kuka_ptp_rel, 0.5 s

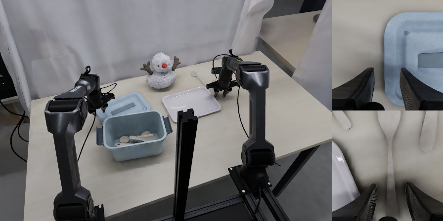R joints -13 132 -96 1 51 -2, 463 -410 13, 14 -3 -99, -19 -98 0, 38. L joints -15 124 -94 7 52 -32, 465 206 70, 24 4 -97, 26 -97 2, 34. Camera -323 118 838, 66 -20 -72, -29 -96 0

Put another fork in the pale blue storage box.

R: PTP_REL {A1 -0.41, A2 -2.08, A3 -2.90, A4 0.07, A5 4.52, A6 -0.81}
R: GRIP(0.0)
L: GRIP(35.1)
